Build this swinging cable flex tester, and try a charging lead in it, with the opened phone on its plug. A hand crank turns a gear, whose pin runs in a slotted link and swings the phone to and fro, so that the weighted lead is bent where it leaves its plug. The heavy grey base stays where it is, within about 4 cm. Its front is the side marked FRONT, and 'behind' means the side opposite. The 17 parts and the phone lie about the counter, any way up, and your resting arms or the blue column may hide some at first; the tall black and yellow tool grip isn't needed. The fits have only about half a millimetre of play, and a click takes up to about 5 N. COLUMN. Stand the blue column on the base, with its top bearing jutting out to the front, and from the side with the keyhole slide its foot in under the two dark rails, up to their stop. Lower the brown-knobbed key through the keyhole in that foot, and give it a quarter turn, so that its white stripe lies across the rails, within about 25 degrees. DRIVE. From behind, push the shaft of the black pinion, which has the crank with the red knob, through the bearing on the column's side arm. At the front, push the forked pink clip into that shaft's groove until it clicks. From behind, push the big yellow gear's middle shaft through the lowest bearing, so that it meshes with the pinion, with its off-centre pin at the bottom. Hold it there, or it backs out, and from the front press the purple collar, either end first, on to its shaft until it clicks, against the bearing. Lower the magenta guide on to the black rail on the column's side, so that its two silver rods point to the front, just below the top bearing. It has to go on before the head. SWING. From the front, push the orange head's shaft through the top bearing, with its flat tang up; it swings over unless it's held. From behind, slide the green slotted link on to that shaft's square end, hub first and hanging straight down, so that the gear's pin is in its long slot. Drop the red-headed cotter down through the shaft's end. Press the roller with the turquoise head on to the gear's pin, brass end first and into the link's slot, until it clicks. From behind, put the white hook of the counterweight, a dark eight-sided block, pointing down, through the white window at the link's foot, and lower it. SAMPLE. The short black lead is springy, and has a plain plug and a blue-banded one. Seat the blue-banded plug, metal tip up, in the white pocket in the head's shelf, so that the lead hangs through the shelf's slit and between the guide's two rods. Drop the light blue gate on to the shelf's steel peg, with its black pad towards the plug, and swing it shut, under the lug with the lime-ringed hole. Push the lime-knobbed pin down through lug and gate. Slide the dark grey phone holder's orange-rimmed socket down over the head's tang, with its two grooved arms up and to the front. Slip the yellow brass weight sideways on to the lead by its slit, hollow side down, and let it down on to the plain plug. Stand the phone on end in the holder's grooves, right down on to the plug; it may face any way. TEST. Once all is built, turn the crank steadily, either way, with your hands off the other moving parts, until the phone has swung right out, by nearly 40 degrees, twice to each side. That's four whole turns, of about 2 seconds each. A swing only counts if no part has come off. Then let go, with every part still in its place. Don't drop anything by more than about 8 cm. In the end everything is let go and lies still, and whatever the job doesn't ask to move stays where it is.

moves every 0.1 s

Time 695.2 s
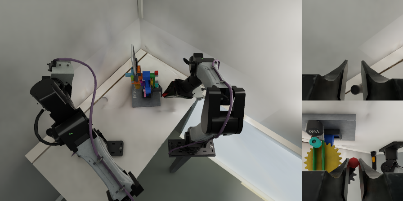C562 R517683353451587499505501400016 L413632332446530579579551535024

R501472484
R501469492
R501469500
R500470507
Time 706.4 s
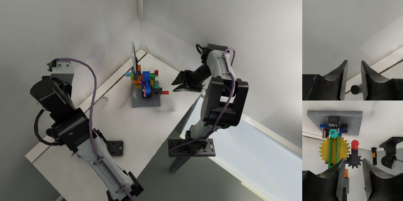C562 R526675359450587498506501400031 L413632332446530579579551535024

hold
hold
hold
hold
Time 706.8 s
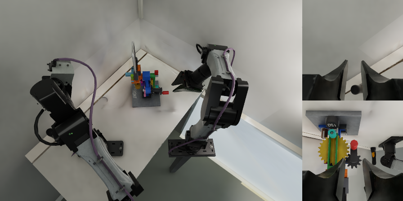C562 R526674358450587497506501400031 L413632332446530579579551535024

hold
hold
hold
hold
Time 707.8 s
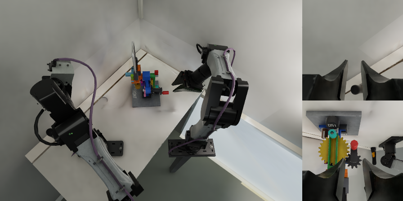C562 R526674359450587497506501400031 L413632332446530579579551535024

done
